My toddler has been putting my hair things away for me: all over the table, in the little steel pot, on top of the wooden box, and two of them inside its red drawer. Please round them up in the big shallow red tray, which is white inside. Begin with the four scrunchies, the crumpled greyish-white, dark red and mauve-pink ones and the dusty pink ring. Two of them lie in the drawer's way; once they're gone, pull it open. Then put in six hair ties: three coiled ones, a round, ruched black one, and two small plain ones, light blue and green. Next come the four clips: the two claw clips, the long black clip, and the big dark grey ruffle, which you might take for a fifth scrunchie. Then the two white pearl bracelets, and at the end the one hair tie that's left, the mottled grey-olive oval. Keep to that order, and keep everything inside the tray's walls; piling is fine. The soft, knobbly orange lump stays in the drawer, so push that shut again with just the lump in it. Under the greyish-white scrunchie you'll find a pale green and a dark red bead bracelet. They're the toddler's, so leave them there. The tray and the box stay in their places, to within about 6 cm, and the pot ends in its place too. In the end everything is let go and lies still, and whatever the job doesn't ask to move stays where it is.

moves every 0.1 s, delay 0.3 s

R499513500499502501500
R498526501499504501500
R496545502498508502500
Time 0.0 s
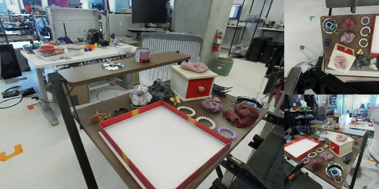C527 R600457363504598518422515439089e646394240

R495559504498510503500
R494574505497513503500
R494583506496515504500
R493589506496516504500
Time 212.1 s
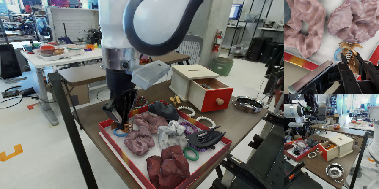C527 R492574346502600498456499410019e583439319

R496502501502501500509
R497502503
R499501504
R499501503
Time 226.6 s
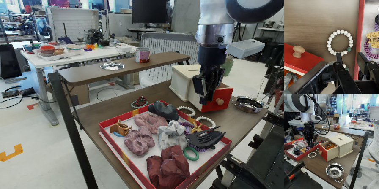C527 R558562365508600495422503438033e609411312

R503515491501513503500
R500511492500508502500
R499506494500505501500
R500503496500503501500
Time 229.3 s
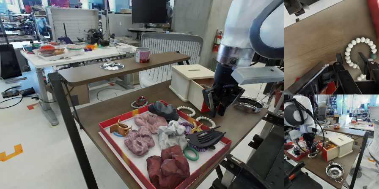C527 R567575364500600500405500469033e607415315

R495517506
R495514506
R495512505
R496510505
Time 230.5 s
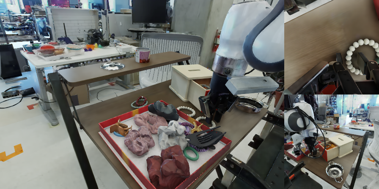C527 R566581365500600500405500470033e604420319

hold
hold
hold
hold
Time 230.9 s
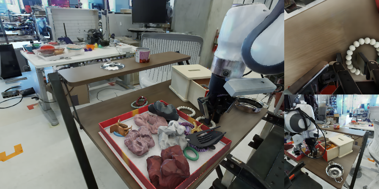C527 R565582365500600500405500470033e604421320

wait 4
R501499499499500500468
R501499499499500500468
R501499499499500500470
R502500499499500499480
R502500499499500499489
R502500499499500499490
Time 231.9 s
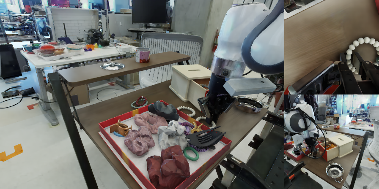C527 R565582366500600500405500470015e604421320

R502500499499500499490
R502500498
R502500498
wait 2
R499489499
R499479500
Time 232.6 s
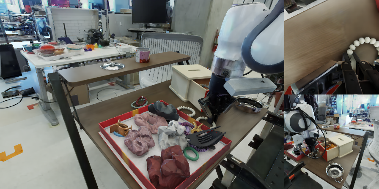C527 R566582365501600500405501470011e604421320

R498466501
R498456501
R499463499
R500474496
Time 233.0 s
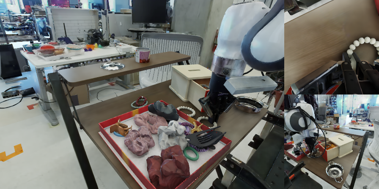C527 R566581365502600499405501470011e605420319

R501486494
R500494494
R499497496
R498498499
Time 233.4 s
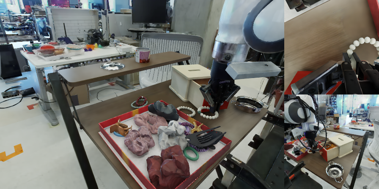C527 R566572367502600500404502471011e608414315

R497498502
R498499503
R498499503
R498500502
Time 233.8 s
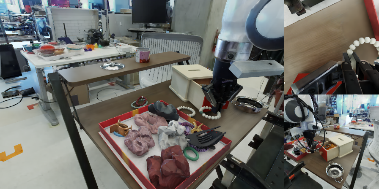C527 R566571365502600499405501470011e608413314

hold
hold
hold
hold
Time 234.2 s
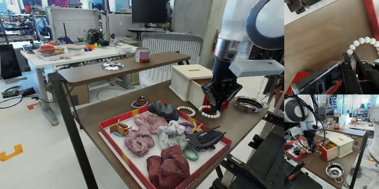C527 R566570365501600499405501470011e609413314

R497488499
R494475498
R479462492
R467453486
R448455476
R434460470
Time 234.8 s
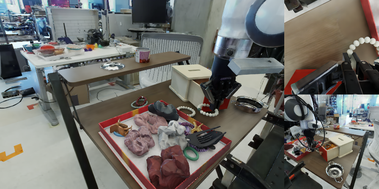C527 R564568366499600500404499470011e609411312

R422472467
R415481467499502497490
R413494470499502497490
R413503473499503497490
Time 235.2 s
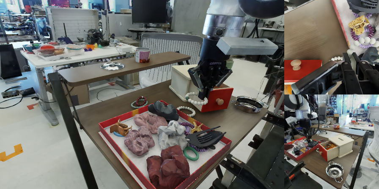C527 R548555359498600500405498468011e607406305

R423521479499503497490
R432535485499503497490
R454546495499503497490
R471551504500503496490
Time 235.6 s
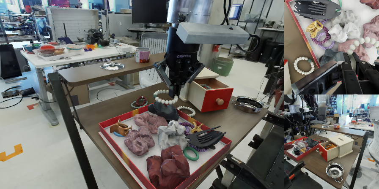C527 R523550348498600501406498467011e599407300

R485547510501503496490
R491541513502502497490
R492534512503502498490
R493529511504502498490
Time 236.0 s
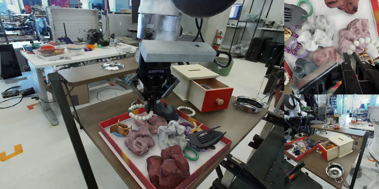C527 R510559342498600497405497468011e589415304

R493522509504501498490
R493515508504501498490
R493511508503501498490
R494508508503501498490
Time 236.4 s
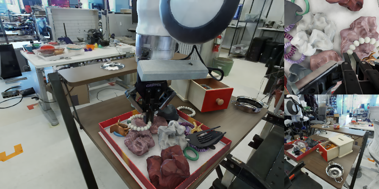C527 R510567343499600497405498469011e586420307

R495507508503501498514
R496508507503501498510
R496508506503501498510
R497506504
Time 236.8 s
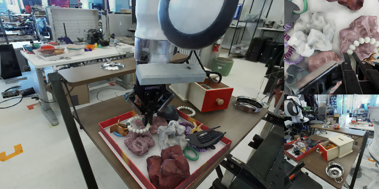C527 R509569343499600497405498469011e584422308

R498504502
hold
hold
R502498500
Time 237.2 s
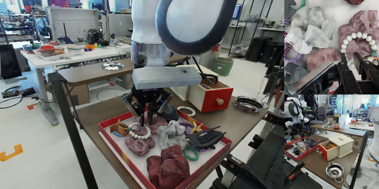C527 R508571345500600500405500469020e583423308

R503498499
R503498499
R503498499
R503498499
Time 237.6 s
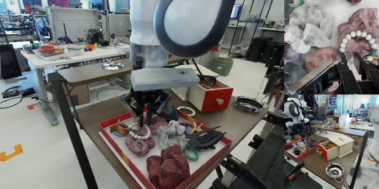C527 R508571345500600500405500470020e582424308

R502498499
R502498499
R502498499
R502498499
R501498499
R501498499
R501498499
R501498499
R501499499
R502500498
R501500498
hold
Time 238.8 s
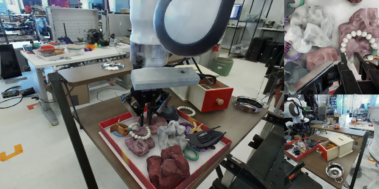C527 R508571346500600500405501470020e582424308

hold
hold
hold
R500487500500502500500
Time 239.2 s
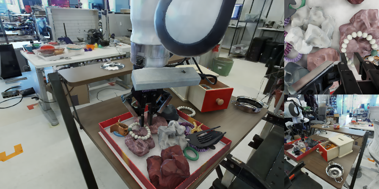C527 R508571345501600500405501470020e583423307

R500474500500504500500
R506458506499514500500
R512447511499524500500
R529448529499533501505
R543454543499539501505
R557470557498538500505
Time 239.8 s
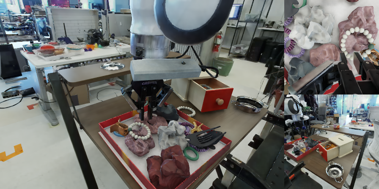C527 R508564347501600501403501475020e585420306

R563484565498536500500
R562502566498537501500
R559514565498538501500
R544532552498539501505
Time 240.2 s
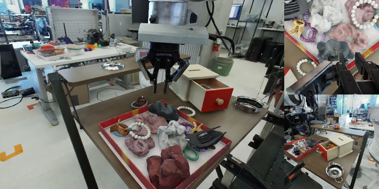C527 R520551361501600501401501510026e593412303

R529546542499540502505
R508555528500532502505
R495559519500523502500
R488545513501514502500
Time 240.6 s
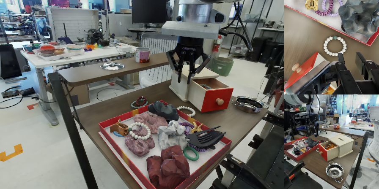C527 R541552379502600500411502546029e598413308

R485530511501508502500
R486516511502505502500
R487508511502503502500
R489505511502503502500
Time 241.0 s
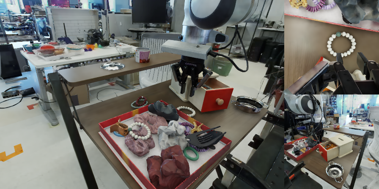C527 R545565382502600498423503564032e595419313

R490506510501503502500
R492507508
R494507506
R497506503
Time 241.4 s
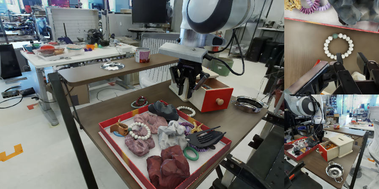C527 R544566383501600499425502566032e593421314

R499503502
hold
R501498500
R501497499
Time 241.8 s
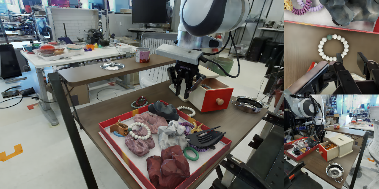C527 R542568384500600499426501567032e592423315

R501497498
R501498498
R501498498
R501498498
R501498498
R501498498
R502507498
R502517498
R502525498
R501532499
R500532500
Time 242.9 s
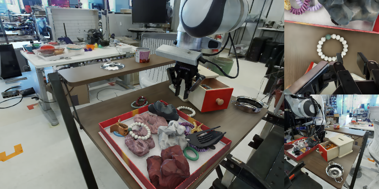C527 R542569385500600499426501567032e591424315

R499529502
R498524504
R497519506
R497516506
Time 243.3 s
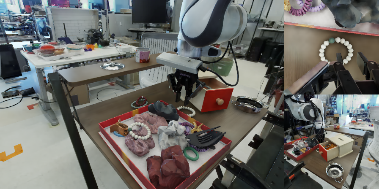C527 R543575383501600499426502567032e590427317

R497514506
R497511506
R497509506
R498508506
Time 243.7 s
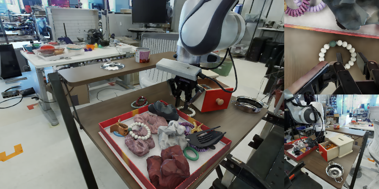C527 R543579383501600498426502567032e589430318

R498507505
R498507505
R498507504
R499505503
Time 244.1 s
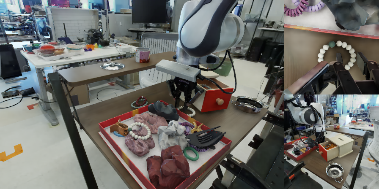C527 R542580383501600499426501567032e589431319

R499503502
hold
hold
hold
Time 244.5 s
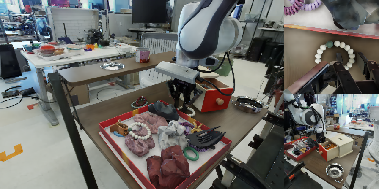C527 R542582384500600499426501567032e588432319

hold
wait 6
R501499499500500500468
R501499499500500500468
R501499499500500500471
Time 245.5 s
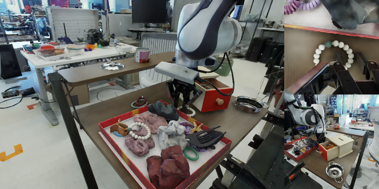C527 R542582385500600499426501567032e588432319

R501499499500500500481
R501499498500500500488
R501499498500500500488
R501499498500500500488
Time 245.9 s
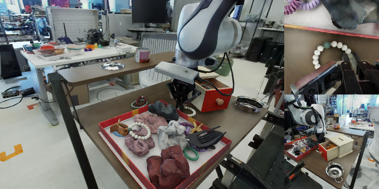C527 R542582385500600499426501567012e588432319

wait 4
R501489499
R501479499
R500466500
R500457499
R502464498
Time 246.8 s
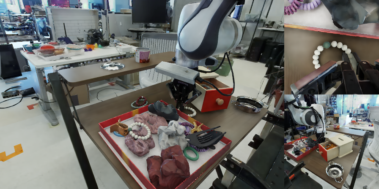C527 R542582384500600499426500567012e588432319

R503475496
R503488495
R503496495
R502499496
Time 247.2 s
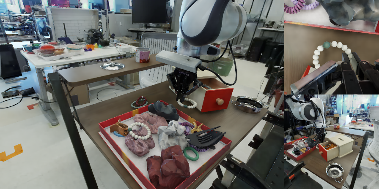C527 R541572386499600501426499567012e590426317

R501499498
R500498499
R499498501
R499497502
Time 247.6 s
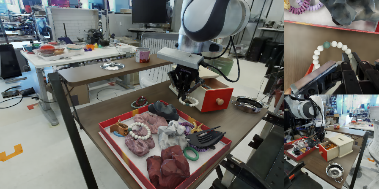C527 R542571384499600500426499567012e591424315

R499498502
R499499503
R499500502
R499501502
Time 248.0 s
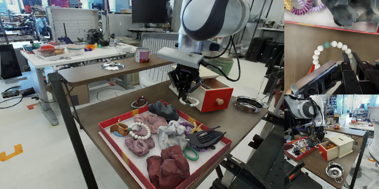C527 R542570384500600499426501567012e591424315

R499502502
R499502501
R498489500500498500490
R497476499500497500490
R488459490500495500490
R480446481500493500490
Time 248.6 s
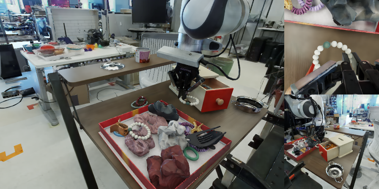C527 R542570384500600499426501567012e591423315

R464445464500492500490
R453451449500491500490
R445467436500491500490
R441482431500493499490
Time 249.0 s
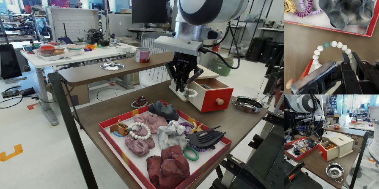C527 R537560383500600499423501563012e592419311

R442498432501494499490
R444508436501495499490
R454522449502495499490
R461534461502494498490
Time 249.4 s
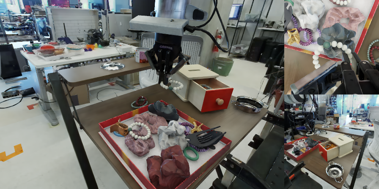C527 R518549366499600498416500554012e589414302

R474543480503495499490
R481547495503496500490
R488544505503498501490
R492538509503500501490
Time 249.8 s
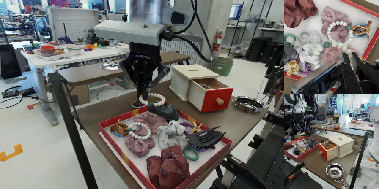C527 R504553347501600497412502547012e582415297

R492531509503500502490
R493526509503500502490
R494518509503501502490
R495512509503501501490
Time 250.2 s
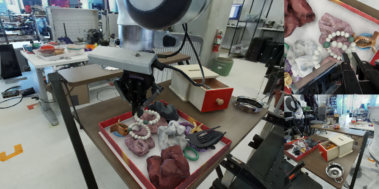C527 R502564345502600497411503545012e577421298

R495508509503501501490
R495506508503501502490
R496506507503500501514
R497506507503500501510
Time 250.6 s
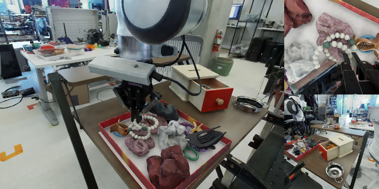C527 R501568345502600497411503545012e575424300

R497506506503501501510
R498505504
R498503502
hold
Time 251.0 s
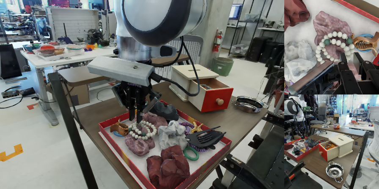C527 R501568346502600499410502544021e575425300

hold
R499498498
R500498498
R500499498
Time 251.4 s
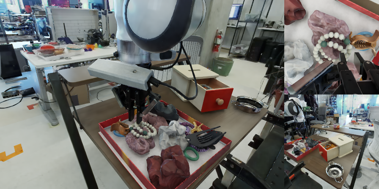C527 R501570347501600500411501545022e574426300

hold
hold
hold
hold
